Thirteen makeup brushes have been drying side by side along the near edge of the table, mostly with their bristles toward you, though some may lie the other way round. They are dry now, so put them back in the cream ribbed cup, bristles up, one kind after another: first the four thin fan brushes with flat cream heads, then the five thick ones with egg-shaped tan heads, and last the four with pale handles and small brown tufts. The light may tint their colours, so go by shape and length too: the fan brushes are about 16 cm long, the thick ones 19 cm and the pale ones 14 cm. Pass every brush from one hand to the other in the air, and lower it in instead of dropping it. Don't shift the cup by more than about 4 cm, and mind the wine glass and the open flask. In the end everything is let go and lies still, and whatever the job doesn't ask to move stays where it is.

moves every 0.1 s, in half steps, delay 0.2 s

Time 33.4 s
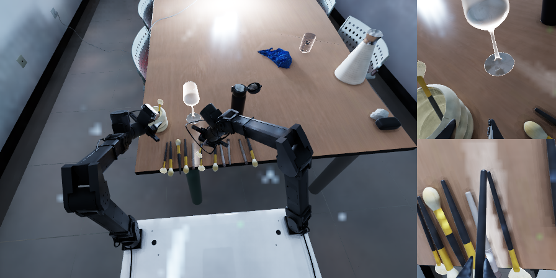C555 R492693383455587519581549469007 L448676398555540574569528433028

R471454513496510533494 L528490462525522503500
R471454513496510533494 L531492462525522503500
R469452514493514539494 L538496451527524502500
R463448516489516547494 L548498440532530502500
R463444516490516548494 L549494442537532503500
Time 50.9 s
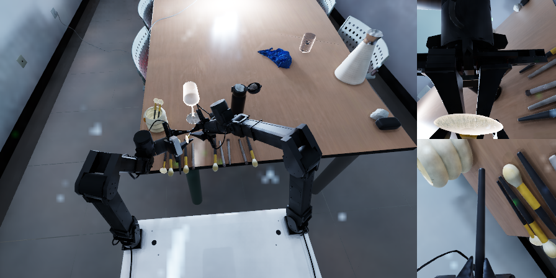C555 R481681388420557520538573443007 L482675380590503543526576440026

L500500500500500500493
L500502500500500500493
L500500500500500500493
R500500500500502500516
R500500500500502500516
R500500500500502500513
hold
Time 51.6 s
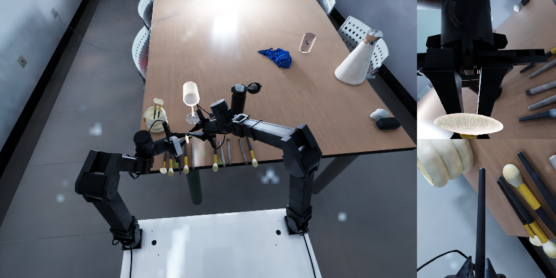C555 R481681388420557520537573443014 L482675380590503544527576440007

R503504501
R503504501
hold
R505498497503498493500 L490492499493496500493
R510496497507496489500 L480486498487490498493
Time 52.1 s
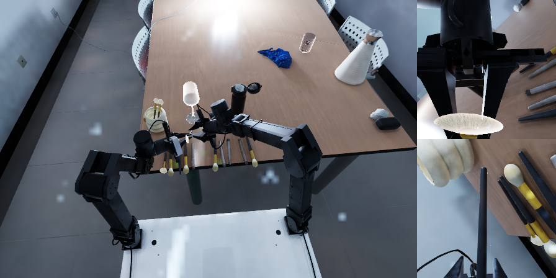C555 R481681388420556520537573443022 L482675380590503544527576440007

R509496492515494479500 L462474502477480497493
R504500488521492473500 L450468510470474497493
R495508484522490468500 L444468520467470496493
R491514485522488468500 L446472526465470496493
R487522487521490466500 L445474536465470496493
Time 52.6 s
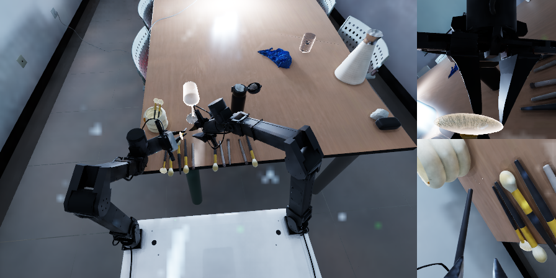C555 R482680386428565524550572453022 L474669381583510555537565434007

R484532486519490465500 L445474541465470496493
R482534485521490466500 L445478545465470496493
R480534486521490466500 L445478548465472496493
R476534487521490466500 L445478552466472495493
R474534488521492466500 L449482555466472495493
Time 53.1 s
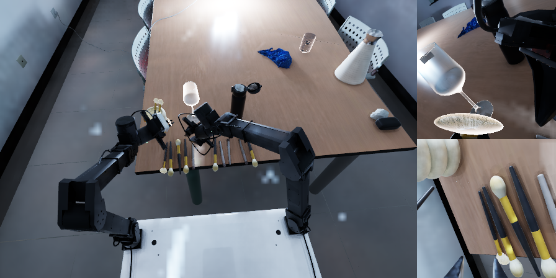C555 R476684382443576531570565470022 L461662392568524569555546430007

R486526492514494477500 L467492534477480497493
R487526494514494477500 L468492536477482497493
R480528494517494473500 L461486547475478497493
R486526497514496477500 L466486540480482498493
R480528486513494476496 L467490539477480497493
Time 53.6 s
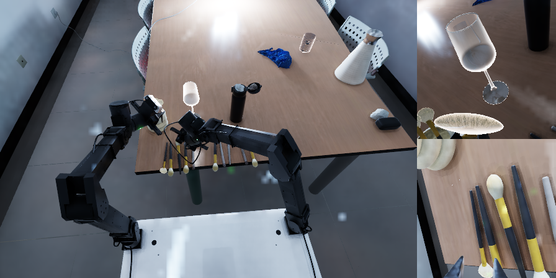C555 R471688381455580539582554482022 L452659403555538574568530433007

R475530490517494471500 L462490549472478496493
R486526497514496477500 L469492538479482496493
R486530488515494475500 L471496537479480496493
R475528490517492471500 L469494549475476497493
R471538492523492465500 L465494561469472495493
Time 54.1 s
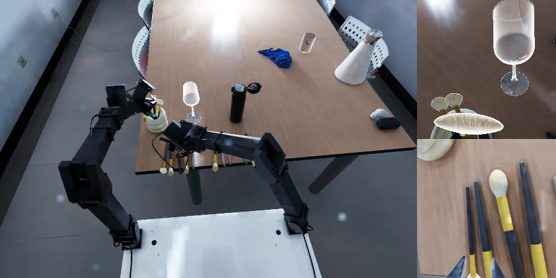C555 R464693377465582545590543492019 L444657413545550574578518440007

R472542484520492464500 L471502553467472496493
R486528492515496475500 L481506530476482496493
R492522498513496478500 L489508523480484498493
R489520497514496480500 L493506527482484497493
R490522499513498478500 L493508527485484498493
